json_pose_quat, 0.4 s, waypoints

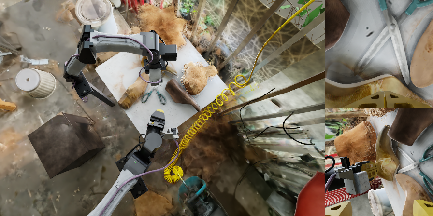R 281 -139 196, 67 60 -43, -32 -28 -90, 50. L 386 74 111, -1 -7 -100, -91 42 -2, 0. Camera 236 -235 912, 10 16 -98, 85 -53 0
{"right": {"position": [0.281, -0.139, 0.196], "rotation": [0.489, -0.771, 0.345, -0.218], "gripper": 0.050}, "left": {"position": [0.386, 0.074, 0.111], "rotation": [0.026, 0.538, -0.842, 0.028], "gripper": 0.000}}

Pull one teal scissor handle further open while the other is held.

{"right": {"position": [0.281, -0.139, 0.195], "rotation": [0.489, -0.771, 0.344, -0.219]}, "left": {"position": [0.395, 0.077, 0.040], "rotation": [0.003, 0.515, -0.857, -0.006]}}
